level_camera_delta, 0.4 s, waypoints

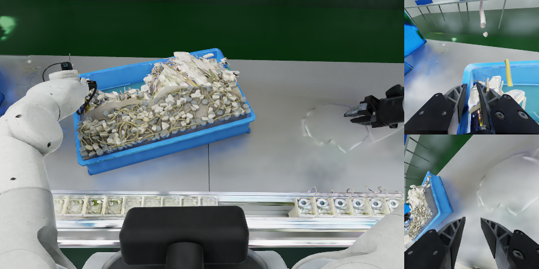R 490 666 504, -48 79 39, 79 58 -20, 29. L -440 762 696, -30 68 67, 94 8 33, 17. Camera 850, 3 84 55, 100 -3 0

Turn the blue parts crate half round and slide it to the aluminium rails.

R500499501500500500501 L537503508501505495497
